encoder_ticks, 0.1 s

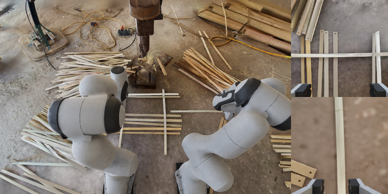R joints -57 28 21 -136 -29 160 -55, 414 -476 46, 0 0 -100, 100 -4 0, 31. L joints -14 -7 13 -155 3 148 -49, 407 199 181, 0 0 -100, 100 1 0, 76. Camera -189 29 1140, 54 3 -84, 2 -100 -2
1394,2370,2282,506,1721,3866,1426,31,1891,1970,2193,289,2082,3731,1491,76

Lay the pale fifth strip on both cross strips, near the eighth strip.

1420,2413,2257,535,1696,3881,1431,31,1891,1970,2193,289,2082,3731,1491,78
